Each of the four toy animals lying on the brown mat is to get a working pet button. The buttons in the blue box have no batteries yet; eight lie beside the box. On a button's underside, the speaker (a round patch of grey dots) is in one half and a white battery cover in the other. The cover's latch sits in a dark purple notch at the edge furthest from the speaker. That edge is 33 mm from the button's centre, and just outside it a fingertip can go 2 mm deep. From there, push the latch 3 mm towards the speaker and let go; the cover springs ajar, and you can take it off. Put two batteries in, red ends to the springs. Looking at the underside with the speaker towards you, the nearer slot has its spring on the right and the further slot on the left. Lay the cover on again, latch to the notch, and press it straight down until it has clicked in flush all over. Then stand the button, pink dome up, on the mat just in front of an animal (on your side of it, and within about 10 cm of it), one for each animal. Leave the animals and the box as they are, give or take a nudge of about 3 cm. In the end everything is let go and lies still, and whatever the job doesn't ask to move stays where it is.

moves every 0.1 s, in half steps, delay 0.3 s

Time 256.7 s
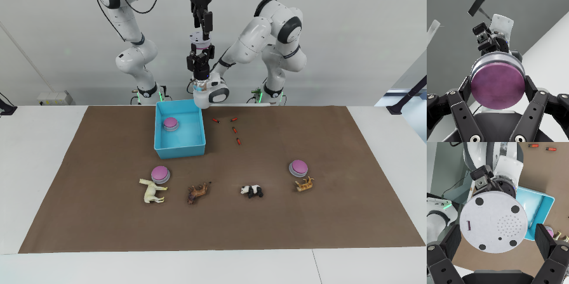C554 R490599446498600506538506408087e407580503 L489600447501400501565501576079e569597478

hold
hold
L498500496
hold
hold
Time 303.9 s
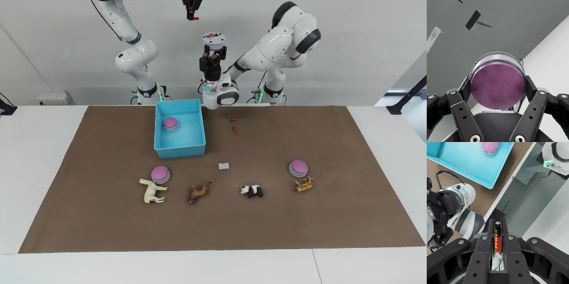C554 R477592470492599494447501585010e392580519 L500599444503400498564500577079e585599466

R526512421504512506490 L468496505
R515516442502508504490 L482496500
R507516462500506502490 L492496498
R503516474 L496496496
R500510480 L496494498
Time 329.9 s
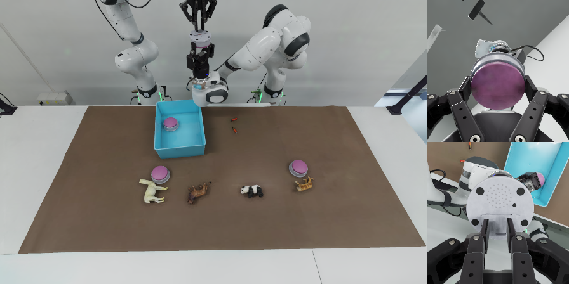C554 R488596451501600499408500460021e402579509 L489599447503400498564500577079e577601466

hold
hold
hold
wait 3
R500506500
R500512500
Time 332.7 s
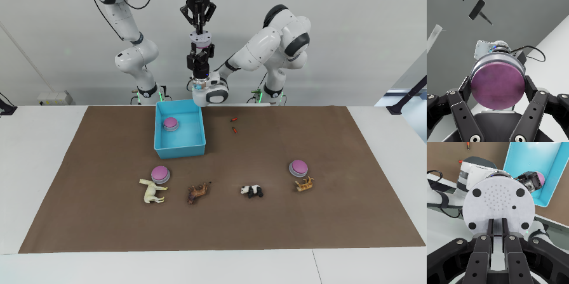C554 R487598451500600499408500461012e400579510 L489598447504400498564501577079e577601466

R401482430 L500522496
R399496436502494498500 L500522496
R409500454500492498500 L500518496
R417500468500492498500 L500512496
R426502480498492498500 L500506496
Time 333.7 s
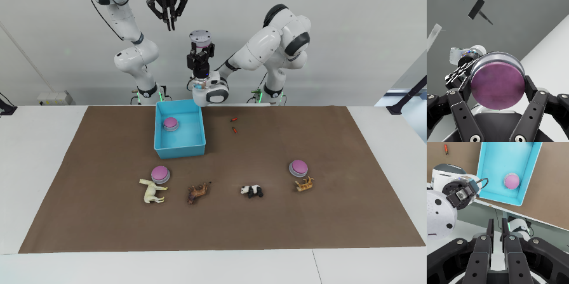C554 R463588435499600500407499464012e398579508 L489599448503400498564500577079e577601466

R480510510500492498500
R480510510500492498500
R482510510500494498500
R488510508
R498512502
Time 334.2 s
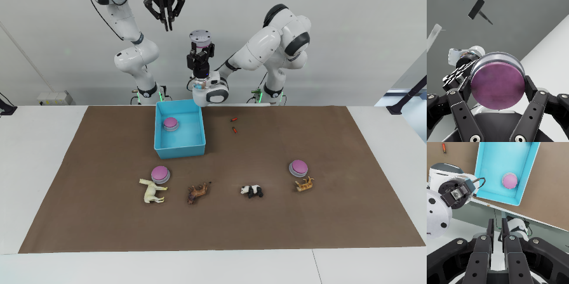C554 R461588435499600500407499463012e398579509 L489599448503400498564500577079e577601466

R504510498
R508508496
R508504496
R506498496
R506496498
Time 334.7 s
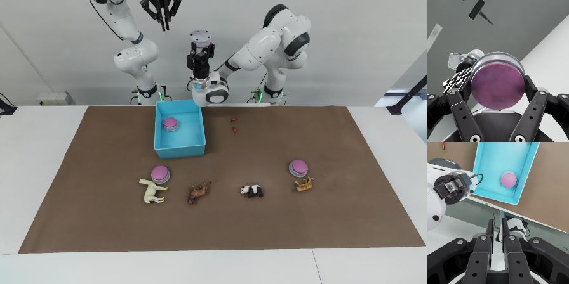C554 R459589436500600499408500461012e395579512 L489599447503400498564500577079e577601466

R504496498
R504496498
R504496498
R504496498
R504496498
R504496498
R504496498
R504496498
R504496498
R504498498
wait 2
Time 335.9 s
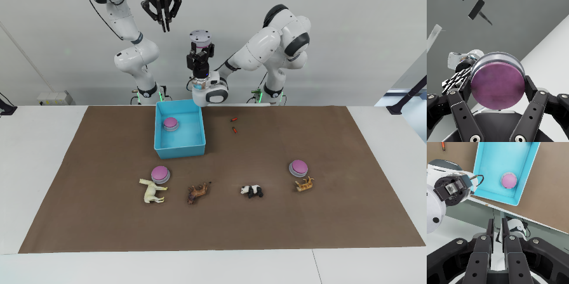C554 R459589436500600499408500461012e395579512 L489599447503400498564500577079e577601466

hold
R500500504
R498500506
R496500506
R496500504
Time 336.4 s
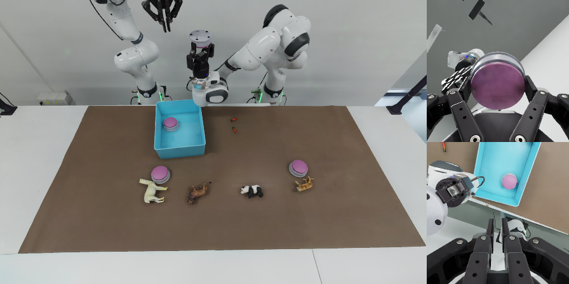C554 R460589435500600499408500461012e395579511 L489599447503400498564500577079e577601466

R498500504
hold
hold
L498486508486500494490
L494470516472500485490
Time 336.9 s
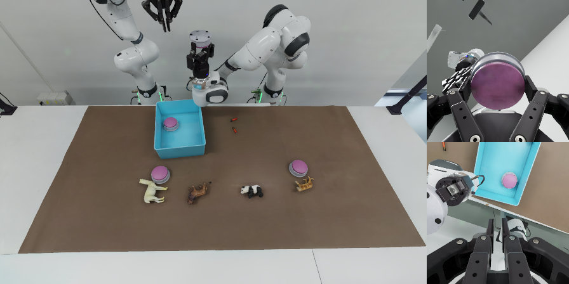C554 R460589436500600500408500461012e395579511 L489599447503400498564500577079e577601466

L487474528451498473490
L481478540431494461490
L483496544419492454490
L483510544415490450490
L485528538417490450490
L487542532417492452490
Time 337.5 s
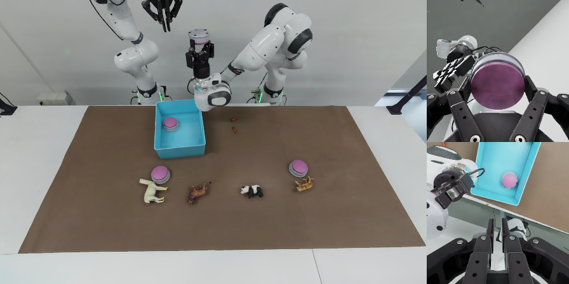C554 R460589436500600500408500461012e395579511 L487598450494402518565510575079e579599468

L494560518419492454490
L500572504419492454490
L508586484419492456490
L517594472419492456490
L525604454419494456490
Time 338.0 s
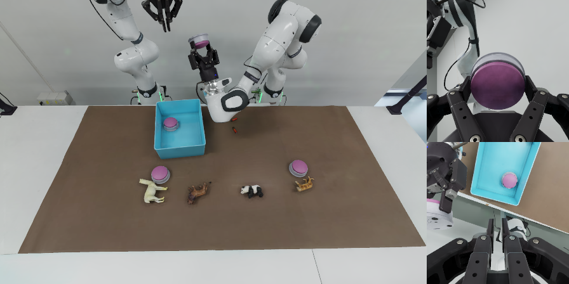C554 R460589436500600500408500461012e395579511 L486607456468429563569528566079e584594473

L533608443421494458490
L542614425421494458490
L548618413421494458490
R496520500500500500540 L556618401423496458490
R494540498500500500540 L560616393425496460490
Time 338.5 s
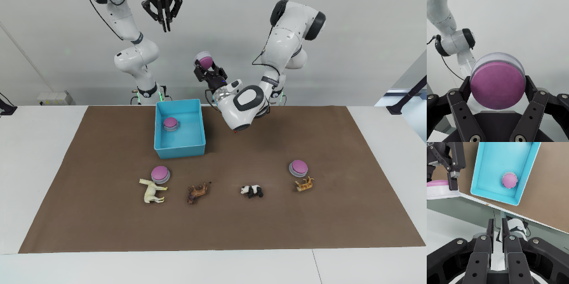C554 R460589436500600500408500461012e395579511 L491628449455480587578538550079e587594473

R490576496498494500540 L562612385429498463490
R486608494498488500540 L564608379431498465490
R478644494498468500540 L567604375435498465490
R470668495498450500534 L569600371437498465490
R462684493496434498521 L573594367437498465490
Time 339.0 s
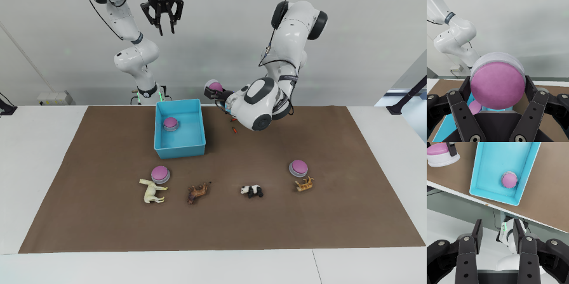C554 R460594435500600501408500461047e394579512 L503653431456536582588536531079e588594472

R458694493496428498508 L575590363437498467490
R456696493494422498500 L579582362439498467490
R456694495494420500500 L583576362439498467490
R460692495492418500500 L587570360439498465490
R464688495492418500500 L589566360439498465490
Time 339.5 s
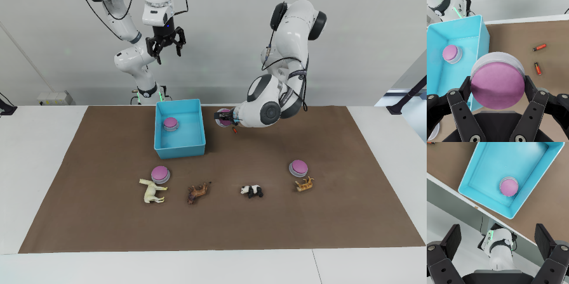C554 R458623433500600503423502436087e385581520 L517674406470576558595525517079e587594471

R466686495492418498500 L591566364443498467490
R466684495494418498500 L593564366447496469490e508502494
R468682495494418498500 L586570380456494475490e510512480
R470678495494418498500 L578574394466492481490
R474664495494426500500 L560578423480492492490
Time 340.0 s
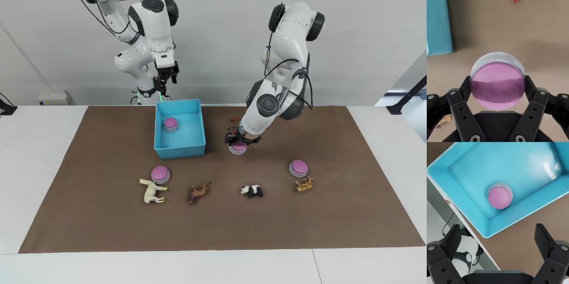C554 R452658431500600502459502409087e378582523 L532690378491597523599508508079e586596470

R480650494494434500500 L545580447490492496490
R486628490496450502500 L529570471494492498490
R490612488496464502500 L520560482496492498490
R492592486496474504500 L516544490496492500490
R492580484496480504500 L516534494496492500490e518506490
